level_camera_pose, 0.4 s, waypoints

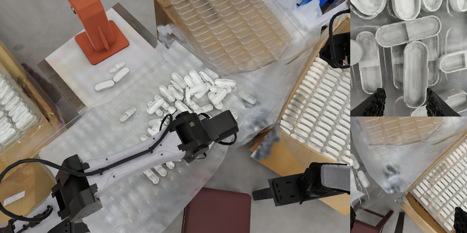R 385 521 347, -10 89 44, 98 1 21, 94. L 56 757 189, 6 97 21, 73 -19 66, 41. Camera 830, 0 94 34, 100 0 0
R596630337490589544598501521094 L514689297506597521573481566041

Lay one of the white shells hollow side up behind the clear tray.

L515692300507597521573481565040
